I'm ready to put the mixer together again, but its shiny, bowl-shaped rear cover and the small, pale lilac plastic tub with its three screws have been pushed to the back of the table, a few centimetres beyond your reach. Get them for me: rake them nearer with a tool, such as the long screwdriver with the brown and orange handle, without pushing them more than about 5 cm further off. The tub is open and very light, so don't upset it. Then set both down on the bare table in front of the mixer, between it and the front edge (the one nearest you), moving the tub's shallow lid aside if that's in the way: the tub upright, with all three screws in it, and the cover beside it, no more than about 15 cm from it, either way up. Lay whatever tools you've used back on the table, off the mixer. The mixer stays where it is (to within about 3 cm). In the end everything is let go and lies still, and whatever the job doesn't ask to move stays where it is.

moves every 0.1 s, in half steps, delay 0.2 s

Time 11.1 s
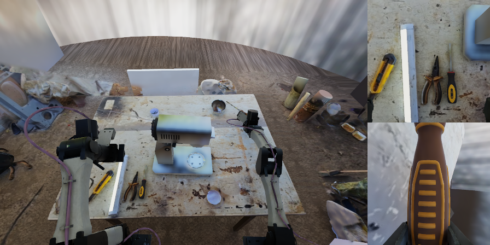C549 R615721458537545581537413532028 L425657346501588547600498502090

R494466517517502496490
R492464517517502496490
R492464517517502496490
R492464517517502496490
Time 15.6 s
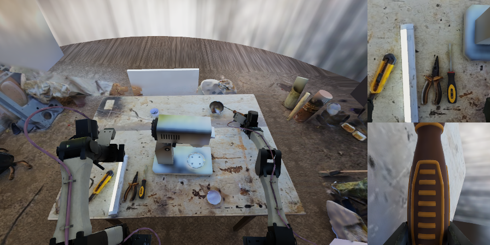C549 R606723462513543590530412537028 L425657346501588547600498502090

R454482500507452495490
R454482498507450495490
R454482496509450493490
R454480494509450493490
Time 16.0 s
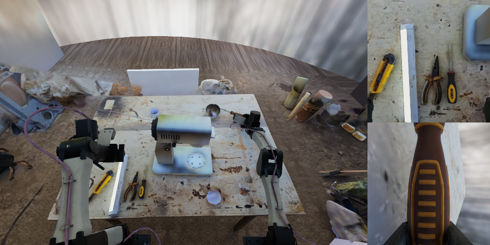C549 R603723462497542591522412542028 L425657346501588547600498502090

R455480490511450491490
R453478488511450491490
R453478486513450492490
R454478484513450492490
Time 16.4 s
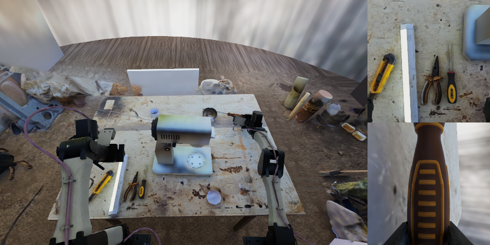C549 R599722461482540590512410543028 L425657346501588547600498502090

R454476482515452492490
R456476480517452492490
R456476478517452492490
R459478475517452492490
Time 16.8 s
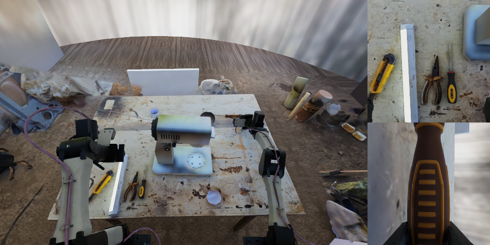C549 R594721460467538587501408540028 L425657346501588547600498502090

R463478475517456492490
R465480475517458494490
R471480478515466496490
R476482483512474498490
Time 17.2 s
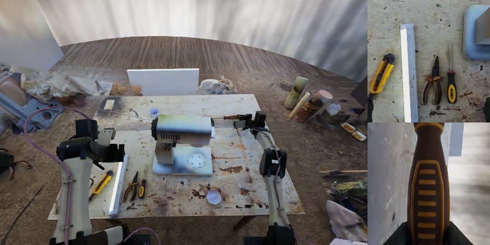C549 R591719458454534582491406533028 L425657346501588547600498502090

R493480493510488499490
R508480501506502499490
R517462506508510501490
R527444513510516501490
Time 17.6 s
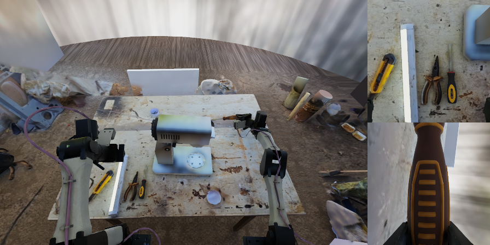C549 R589717457449530581487405528028 L425657346501588547600498502090

R525416513514516502490
R523396513516514502490
R517408508514508502490
R512430504512506502490
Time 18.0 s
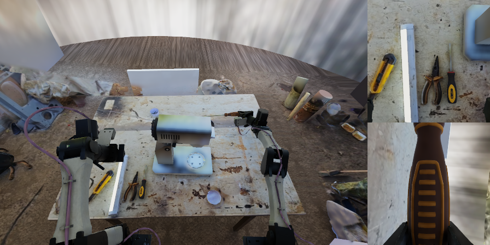C549 R592709459455526585489404524028 L425657346501588547600498502090

R508466501506502501490
R506490499
R504502499
R504504497
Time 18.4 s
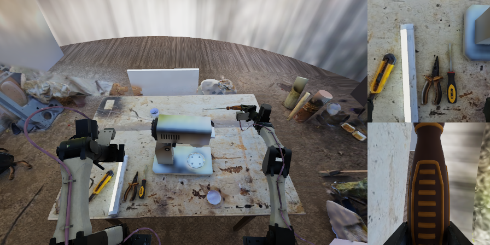C549 R593698461457521588490402518028 L425657346501588547600498502090

R504504497
R504504497
R504504497
R502504498
hold
R496504498
R496504498
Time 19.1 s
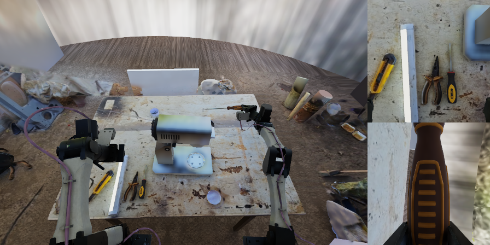C549 R594698461458521588490402518028 L425657346501588547600498502090

R496504498
R496498499
R496496499
R496496499
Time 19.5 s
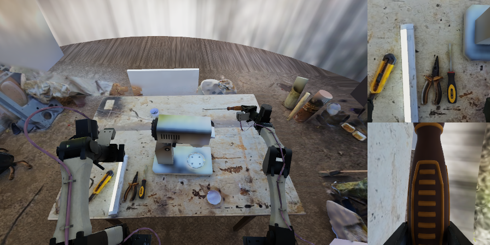C549 R594699460458521588490402519028 L425657346501588547600498502090

R498496500
R496496499
R498496500
hold
hold
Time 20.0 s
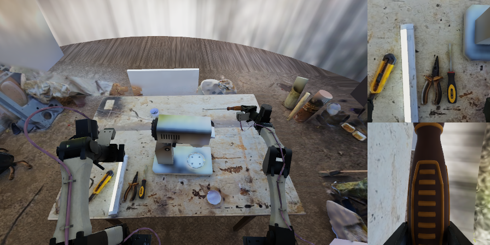C549 R594698460457521588490402519028 L425657346501588547600498502090

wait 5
R498484500500500502490 L500500500500500500485
R498470500 L500500500500500500485
R493442495496502512490 L500500500500500500492
R489416493495504520490
R489420493497504520490
R485420488494504528490
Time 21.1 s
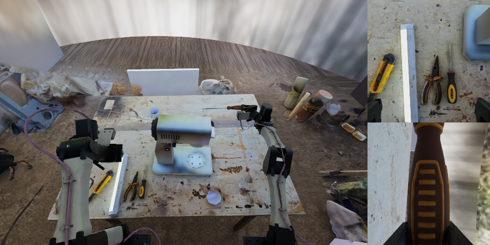C549 R594695460457522588493402521028 L425657346501588547600498502075

R478436485487506537490
R479478489484504532490
R472480486481504538490
R466476484479504542490
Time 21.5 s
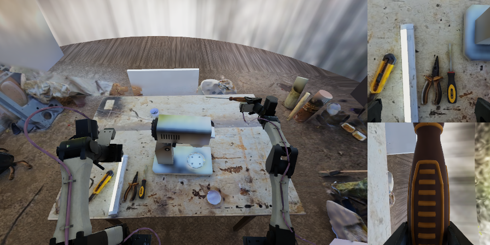C549 R593677458458515589506402520028 L425657346501588547600498502075

R462464479474504547490
R459442477477502552490
R459436475475502551490
R457446470471500553490
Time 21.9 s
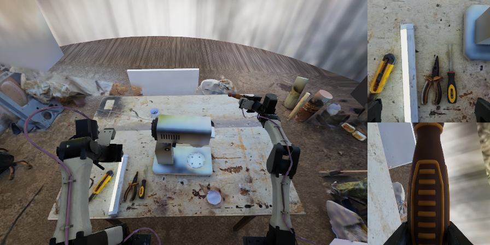C549 R588670455456515588526408529028 L425657346501588547600498502075

R457460472467500552490
R455474472463498552490
R455484472461496551490
R453488472459494551490
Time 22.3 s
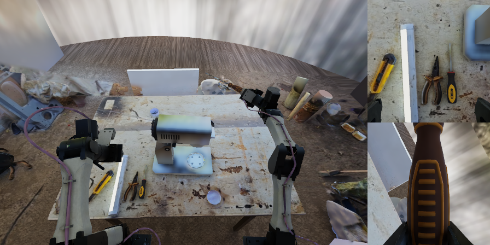C549 R582655450453511587547419535028 L425657346501588547600498502075

R453488470459494551490
R453484470459492549490
R451480470459490549490
R450478467460490547490
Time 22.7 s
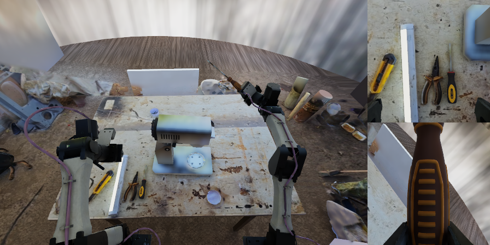C549 R575647446447511584563439548028 L425657346501588547600498502075

R450472467460488545490 L505488505502500496500
R448464465462488546490 L511476509503502490500
R450458465466486542490 L524452521507502479500
R454464468467486538490 L537436529510504471500
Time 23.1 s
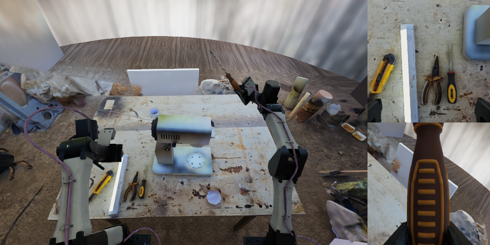C549 R568642441440513579572465560028 L425656347502588547600497502075

R461474475472488531490 L541442525508504469500
R463482477472488531490 L549446524507504465500
R460492479468488530490 L555448527505504458500
R462496481470488526490 L553452527505504460500
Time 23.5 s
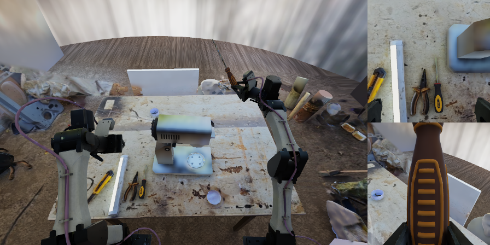C549 R562633435433511574572486568028 L429646352512584553599487499075

R459486477472488527490 L556452531507506459500
R457484476472486529490 L562450534508506457500
R462490479475488525490 L558454532507506461500
R461484477474488527490 L564452536510508457500
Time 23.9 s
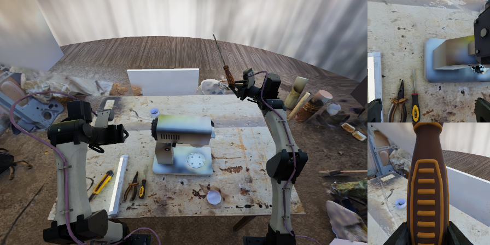C549 R557629432427510568569506572028 L435638358526578557595470497075

R459476473474486529490 L567450541510508455500
R463478477477488525490 L560452538511506461500
R459480477477486525490 L563448546513506459500
R456484478474486527490 L564444551516506456500
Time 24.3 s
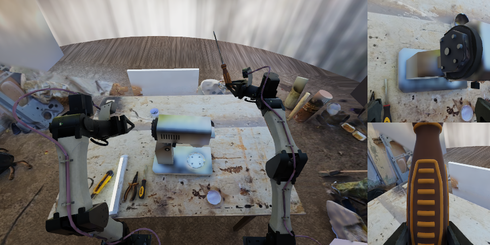C549 R551625427422508562562525574028 L443632363541570559588453494075

R462490485479488524490 L556448548515506462500
R458486481479486524490 L560444552517508460500
R456482478477486525490 L563442557517508458500
R462488483479488522490 L556448552517508462500
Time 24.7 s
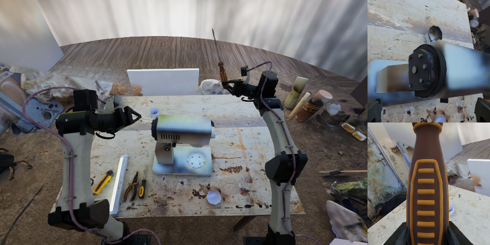C549 R545620423417504556552542574028 L451626370553558562578438491075

R458486481477488523490 L560452554515508460500
R456484480477488525490 L561452560516508458500
R462488485479490522490 L557456556515508462500
R458486483479488524490 L561452558517508462500
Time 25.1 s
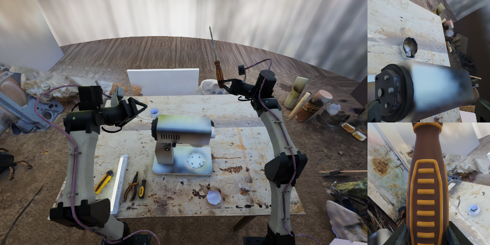C549 R539616418413500549541557572028 L459620376563543564566426485075

R454484480477488525490 L563448560517506460500
R458488484479490522490 L559450556517506462500
R454484482479490522490 L561450558517506462500
R454482480477490523490 L563448560517506460500
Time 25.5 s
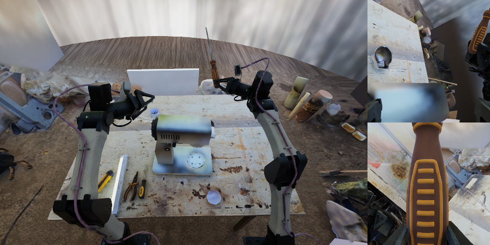C549 R533612413410496543528570566028 L467615384571528564551416480075

R458486483477492521490 L563448558517506462500
R454486482477492521490 L565450559517506462500
R452486482477494521490 L565448559519506462500
R450488483475494521490 L567450559519504462500
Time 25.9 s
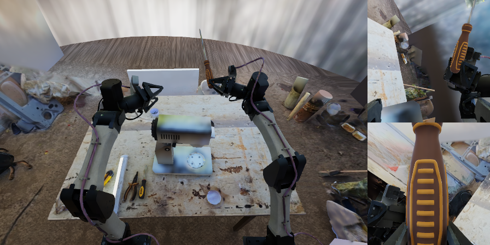C549 R525608408407491537515580558028 L477610392577512563534410475075

R445490485475496523490 L571452558517502464500
R445488487475498523490 L574452554516502466500
R452494494477502521490 L563446542518500472500
R464496501482504518490 L561444530519498478500
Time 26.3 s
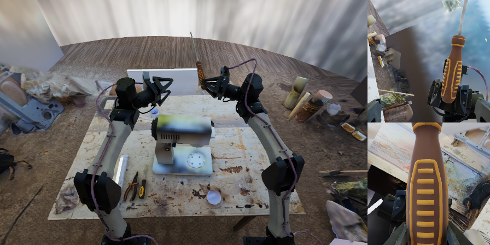C549 R516605401406487530502588547028 L489608401580497560518406471075

R475500509486508514490 L558450522516496484500
R486502518491510511490 L545458514514496488500
R493506523495512507490 L541472511509496491500
R497508526499512506490 L535482513507496495500
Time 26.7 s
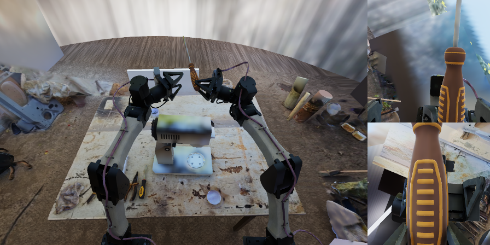C549 R510603397405483527494593537028 L499604406580487559509406467075

R499510526501512504490 L534486514507496495500
R499512524502510502490 L527490511506496497500
R499512524502510502490 L523496511
R499512524504510502490 L521496509
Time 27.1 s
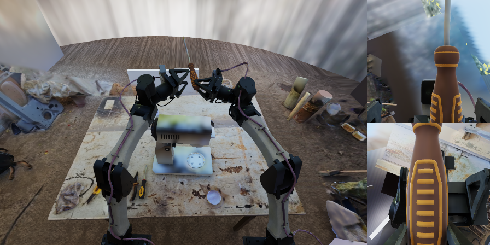C549 R509602397406482528493593535028 L505601407580484558507407465075

R499514522504510502490 L521494509
R497516520502508500490 L523494507
R496518516 L523496509
R497512510 L521500509
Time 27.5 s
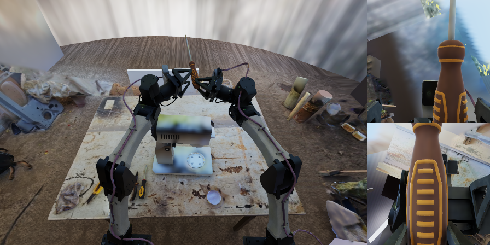C549 R510602398407480531492593536028 L508601408579483559507407465075

R495514507 L519502508
R495514507 L515502508
R495514505 L511500507
R497512506 L507500505
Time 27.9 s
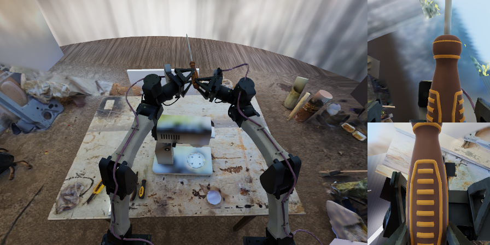C549 R510602399408480533493592538028 L510601408579483559506407464075

R497512506 L507500505
R497512506 L507500505
R497512506 L507500505
R497510506 L506502503
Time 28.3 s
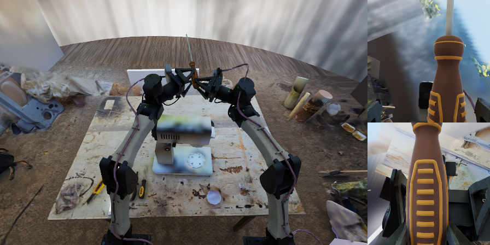C549 R510602399408480533493592538028 L510601409579483559506407464075

R499508504 L504502502
R500502500
hold
R501496496
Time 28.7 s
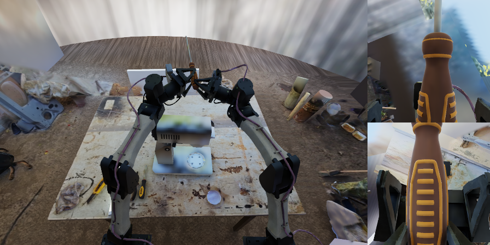C549 R509604400408481533494593537028 L511601409578483560507407464075

R500498498
R501496496
R501496496
R501496496
R501496496
R501496496
R501496496
R501496496
R501496496
R501496496
R501496496
R500496498
R502496498
R502496498
R502496498 L500500500498500500460
R500496498 L500500500498500500460
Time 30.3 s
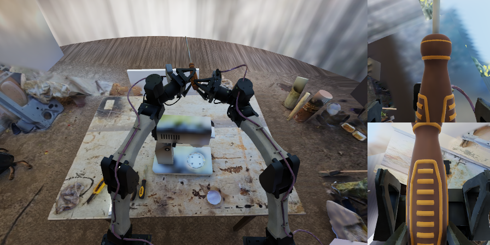C549 R509604400407481533494593536028 L511601409578482560507407463075

R502496498 L500500498498500500460
R502494498 L500502500498500500464
R502494498 L500506502496500499471
R502494498 L500506502496500499471
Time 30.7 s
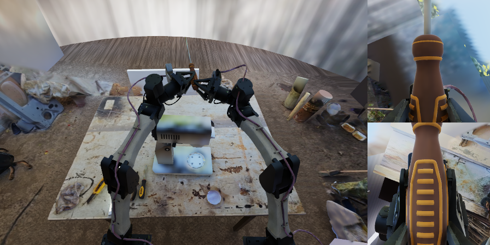C549 R509605400407482533494593535028 L511600409578482559507408462029

R502494498 L500506502496500499471
R502494498 L500506502
R500494498 L500506502
R500494498 L500506502
R500494498 L500506502
R502494498 L500506500
R502494498 L500506500
R500494498 L500506502
R501494496 L500504502
R500494498 L500506502
R502494498 L500504500
R500494498 L500504500
R500494498 L500504502
R500494498 L500504500
R502494498 L500504500
R500494498 L500504500
R500494498 L500504500
R500494498 L500504500
R502494498
R500494498
R500492498
R500492498
R502492498
R502492498
R502492498
R500494498
R500494498504500501524
R500494498504500501524
R502494498504500501521
